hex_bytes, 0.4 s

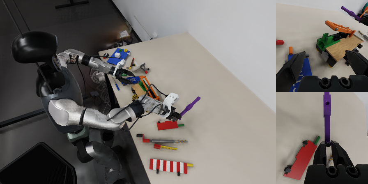R 197 699 425, 76 65 10, 51 -49 -71, 10. L -34 715 697, 91 35 -21, -14 -23 -96, 82. Camera 792, 0 77 64, 100 0 0

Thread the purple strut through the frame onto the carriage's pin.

8B2A028145D194E69AFFF7658C58ED74B793791000
